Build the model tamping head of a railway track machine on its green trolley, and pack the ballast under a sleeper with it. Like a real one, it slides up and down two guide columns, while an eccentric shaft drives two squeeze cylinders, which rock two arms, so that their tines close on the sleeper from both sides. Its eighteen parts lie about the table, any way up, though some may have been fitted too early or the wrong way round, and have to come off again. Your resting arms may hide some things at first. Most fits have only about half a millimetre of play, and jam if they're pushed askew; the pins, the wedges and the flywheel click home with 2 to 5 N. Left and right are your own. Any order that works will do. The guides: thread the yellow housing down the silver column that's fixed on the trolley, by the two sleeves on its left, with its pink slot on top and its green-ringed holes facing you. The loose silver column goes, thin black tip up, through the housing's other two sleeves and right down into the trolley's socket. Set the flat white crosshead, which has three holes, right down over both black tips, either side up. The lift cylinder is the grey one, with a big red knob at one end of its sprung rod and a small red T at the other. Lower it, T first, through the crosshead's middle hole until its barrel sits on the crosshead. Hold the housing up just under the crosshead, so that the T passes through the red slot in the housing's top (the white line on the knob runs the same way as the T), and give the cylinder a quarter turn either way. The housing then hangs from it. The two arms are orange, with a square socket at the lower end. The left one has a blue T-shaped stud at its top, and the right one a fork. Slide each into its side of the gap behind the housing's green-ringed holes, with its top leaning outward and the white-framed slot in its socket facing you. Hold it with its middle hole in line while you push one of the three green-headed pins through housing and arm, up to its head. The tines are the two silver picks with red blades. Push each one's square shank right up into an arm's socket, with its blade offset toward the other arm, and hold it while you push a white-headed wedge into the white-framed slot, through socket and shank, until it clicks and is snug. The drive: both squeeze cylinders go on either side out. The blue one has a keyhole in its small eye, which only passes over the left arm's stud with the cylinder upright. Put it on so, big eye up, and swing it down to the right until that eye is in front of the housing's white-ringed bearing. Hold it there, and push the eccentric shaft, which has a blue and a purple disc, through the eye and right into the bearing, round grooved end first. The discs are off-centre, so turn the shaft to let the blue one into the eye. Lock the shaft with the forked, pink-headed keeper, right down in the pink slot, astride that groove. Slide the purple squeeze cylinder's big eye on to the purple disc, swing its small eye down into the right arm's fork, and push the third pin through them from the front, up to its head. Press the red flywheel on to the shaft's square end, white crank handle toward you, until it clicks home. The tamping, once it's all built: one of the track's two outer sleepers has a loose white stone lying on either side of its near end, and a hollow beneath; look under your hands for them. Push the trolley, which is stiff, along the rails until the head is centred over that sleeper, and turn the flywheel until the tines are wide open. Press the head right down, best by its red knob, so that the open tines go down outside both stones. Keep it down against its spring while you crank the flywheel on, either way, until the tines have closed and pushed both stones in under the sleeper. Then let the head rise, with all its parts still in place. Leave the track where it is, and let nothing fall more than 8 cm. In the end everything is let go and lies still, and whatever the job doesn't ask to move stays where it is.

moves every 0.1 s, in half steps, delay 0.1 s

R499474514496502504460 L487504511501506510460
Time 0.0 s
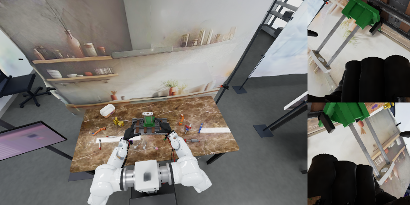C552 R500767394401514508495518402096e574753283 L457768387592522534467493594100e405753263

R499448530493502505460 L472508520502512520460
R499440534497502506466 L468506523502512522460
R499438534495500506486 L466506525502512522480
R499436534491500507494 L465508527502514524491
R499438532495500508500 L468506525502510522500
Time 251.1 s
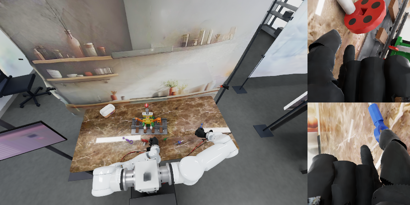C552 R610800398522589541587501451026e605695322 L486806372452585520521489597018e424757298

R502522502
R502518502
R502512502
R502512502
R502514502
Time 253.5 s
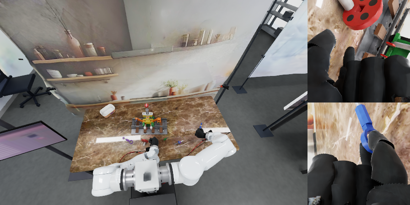C552 R609801398522589541589498455006e604696324 L487802370460588524524484596029e419756297

R439468490500472498497 L514468481505516472500
R449480491498478500497 L507476487504510478500
R451480492500478500497 L507476489504510478500
R441480485498470498497 L511470489506514474500
R451482490500476500497 L505476492506510480500
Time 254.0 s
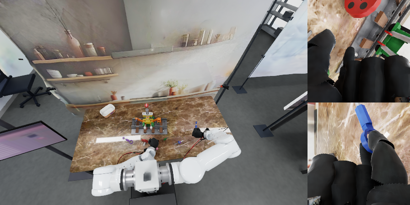C552 R597795395514589543597497475006e606689321 L490795367483593532531474591030e408754293

R450480494500478500497e505492488 L507478495504512480500
R439480484498470498497e505490488 L512472495504516474500
R448478493500478500497 L504478498504510480500
R446478495502478500497 L504478498504510480500
R439480486500470498497 L510474499506514472500
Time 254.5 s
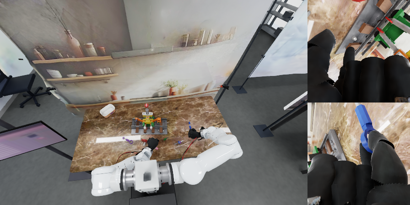C552 R584791391506589545600495497006e607686319 L493789366505593536536464586030e400751290

R449484489498476500497 L504480502506510480500
R449482491498476498497 L502482502504510482500
R441482485498470496497 L510474505504514474500
R449482491500476500497 L503482506506510480500
R449482489500476500497 L503484508506508480500
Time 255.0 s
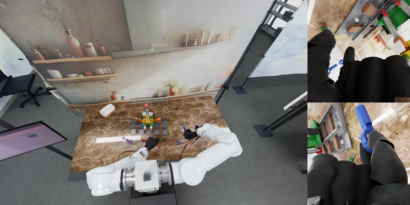C552 R571787388498590544598493520006e606683322 L495783366528588539537453580030e393748289

R439480484498470498497 L509480509504512474500
R447482489498476498497 L503486510504510480500
R449482489498476498497e493496509 L501488514506510480500
R439480484498470498497e491496515 L507482517506514474500
R445480491500476500497 L501488516504510482500
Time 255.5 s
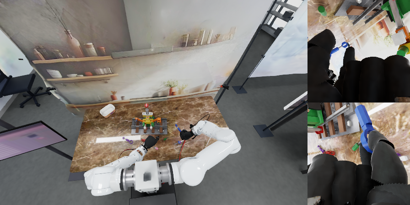C552 R559783384491591541591491541006e604680325 L498778368550578538534442574030e391747288

R445484489500476500497 L500486520504510482500
R439482484498470498497 L508480523506514474500
R447482489500474498497 L504484522506508480500
R447482489500474498497 L504486524506508480500
R439480484498470498497 L510482527506514474500
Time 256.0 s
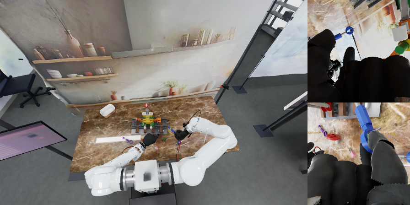C552 R546779381483591537579490560006e599677331 L499774371567565535530433568030e393747290

R447482489498476500497 L503488528506510480500
R451484490500478498497 L503488530506508482500
R449484487498476498497 L507486529504510478500
R445482487498474500497 L505486531504510480500
R468490495500486500497e487500513 L502494520503506488500
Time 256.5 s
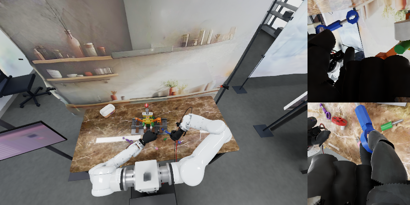C552 R533775377477592532564490576006e593675337 L501771377582550529523425562030e397749294

R476494494500488500497 L499496512
R475494492498488500497 L499498506
R473492492498488500497 L500496504
R476494494500490500497 L500496502
R480494494500492500497 L502496502
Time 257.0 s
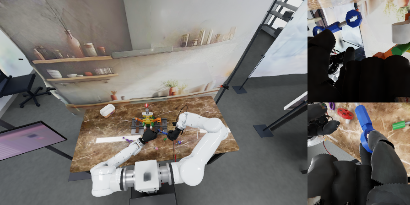C552 R527773376475592529556489582006e589674341 L501770379584547528522424561030e399749296

R482494494500492500497 L502496502
R484496495498492500497
R482496496498492500497
R484496497500494500497
R490496497
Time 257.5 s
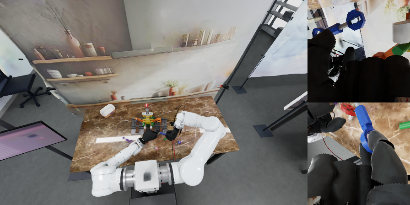C552 R523772375474593527550490586006e587673343 L502770379584547528522424561030e399750296

R496498500
hold
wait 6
L516508505498496500500
L527516508
L530516505496498500500
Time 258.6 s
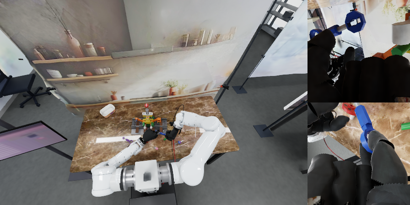C552 R523772375474593527550489586006e586673343 L503770380584546530520424561030e401750297

L524516502
L522512504498498500500
L520512502
L518512500498500500500
L510508499
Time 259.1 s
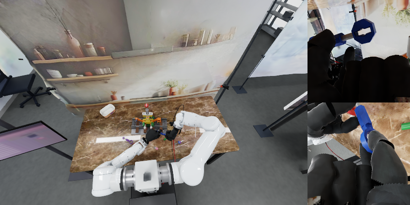C552 R523772375474593527550489586006e586673343 L508773382583546530519425563030e407752298

L510506501
L512508501
L516510499
L512508499
L506504499
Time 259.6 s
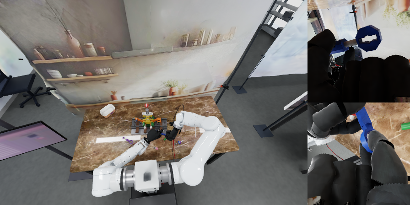C552 R522772375473593527550489586006e586673343 L511775382583546530518425564030e409753299

L502502496
L502502496
L502502496
L502502496
L502502496
L502502496
L502502496
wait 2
L502500498500498500469
L502502498498498498469
L502502498498500498490
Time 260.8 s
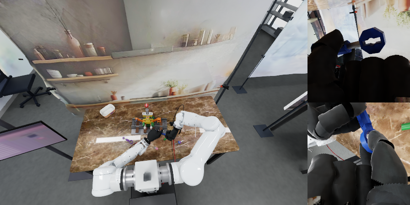C552 R522772375473593527550490586006e586673343 L511775382583546531518425564014e410753299

L500502498498500500490
L500500500500500500490
hold
hold
hold
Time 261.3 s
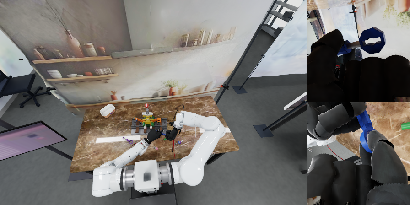C552 R523772375473593526550490586006e586673343 L512775382583546531518425564014e410753299

R500500500500500500521
R500500500500500500521
R500500500500500500513
hold
hold
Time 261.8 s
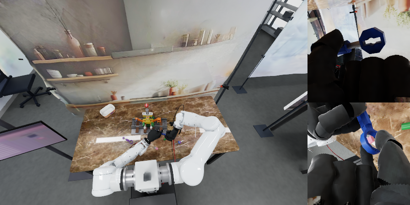C552 R522772375473593526550490586020e586673343 L512775382584546530518425564014e410753299

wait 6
R515472491498502500500
R530444485496504502500
R537454493486516503500
R534480499478526504500
R534502503476530504500
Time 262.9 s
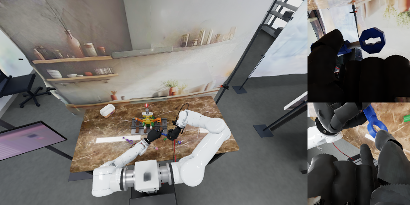C552 R527764373473594521555497583020e591671338 L512775382583546530518425564014e410753299

R532510501474530504500
R532514501474528504500e504514502
R532516503474528504500e502514502
R534518501474528502500
R532518501472530501500
